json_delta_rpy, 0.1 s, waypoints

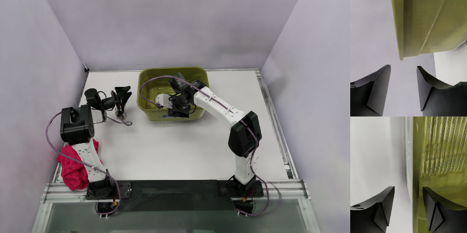R 345 -36 150, 21 34 -92, 97 0 22, 45. L 476 235 147, 38 -92 -4, -4 2 -100, 43. Camera -160 -10 949, 51 0 -86, -2 -100 -1

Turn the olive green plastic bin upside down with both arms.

{"right": {"position": {"x": -0.6, "y": -40.0, "z": 40.0}, "rotation": {"roll": 4.6, "pitch": -2.1, "yaw": 2.9}}, "left": {"position": {"x": 0.4, "y": 0.4, "z": 0.6}, "rotation": {"roll": 0.4, "pitch": -0.5, "yaw": 0.0}, "grip": 0.44}}
